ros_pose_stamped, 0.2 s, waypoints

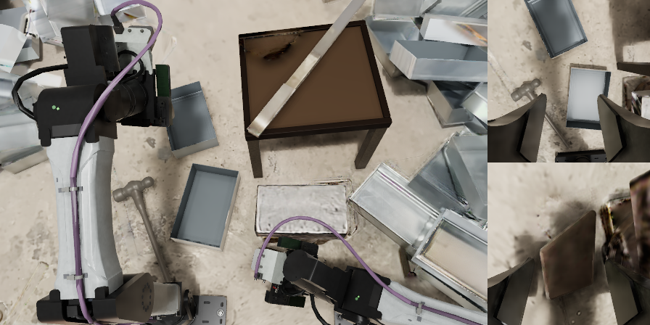R 99 -15 47, 30 62 -72, 95 -23 20, 81. L 343 231 338, 65 -7 -76, -10 -100 0, 58. Camera -9 -3 884, 40 10 -91, 4 -99 -10
right_pose: {position: {x: 0.0989, y: -0.0147, z: 0.0474}, orientation: {x: -0.707, y: -0.602, z: -0.340, w: 0.151}}
right_gripper: {position: 0.0811}
left_pose: {position: {x: 0.3426, y: 0.2306, z: 0.3382}, orientation: {x: 0.936, y: -0.046, z: 0.349, w: 0.019}}
left_gripper: {position: 0.0583}

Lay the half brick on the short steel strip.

right_pose: {position: {x: 0.0994, y: -0.0118, z: 0.0423}, orientation: {x: -0.709, y: -0.598, z: -0.338, w: 0.161}}
right_gripper: {position: 0.0808}
left_pose: {position: {x: 0.3426, y: 0.2306, z: 0.3381}, orientation: {x: 0.936, y: -0.046, z: 0.349, w: 0.019}}
left_gripper: {position: 0.0582}
